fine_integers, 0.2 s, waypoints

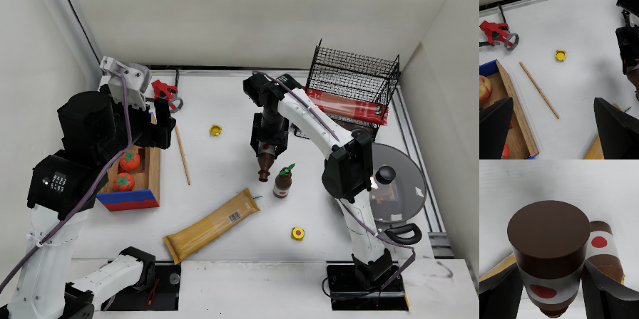R 341 -41 113, 4 2 -100, -14 -99 -2, 50. L 254 218 406, 89 -31 -34, -32 -95 1, 74. Camera -155 46 951, 49 -1 -87, 0 -100 1
34074,-4148,11350,-31133,2221,-599,5001,25404,21813,40626,23961,-3935,16716,7448

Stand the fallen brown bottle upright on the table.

35028,-4488,11426,-30760,5608,-144,802,25401,21804,40620,23959,-3911,16706,7520
